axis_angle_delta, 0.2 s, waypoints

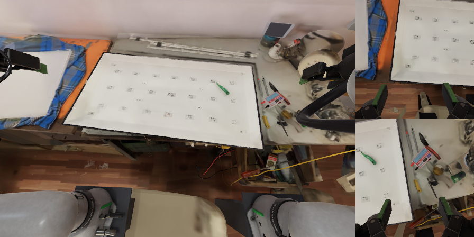R 395 -419 315, 39 -5 -92, -20 -98 -3, 80. L 347 413 411, 49 2 -87, 2 -100 -2, 91. Camera 69 -1 706, 44 4 -90, 4 -100 -2

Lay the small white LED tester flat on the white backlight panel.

right position: 6.2 -2.3 -8.0; rotation: 0.23 0.43 -0.87 17.7; gripper: 8.0
